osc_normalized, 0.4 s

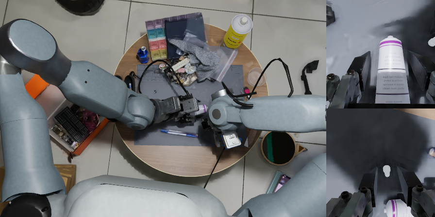R 278 -176 16, 0 0 -100, -39 92 0, 29. L 334 -131 15, 23 -67 -70, -95 -32 -1, 50. Camera 142 -20 1064, 17 2 -99, 12 -99 0

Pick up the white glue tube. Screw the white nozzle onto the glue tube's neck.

[0.003, 0.000, -0.018, 0.000, 0.000, 0.000, 0.43, 0.002, -0.001, 0.003, -0.003, 0.001, 0.003, 0.00]
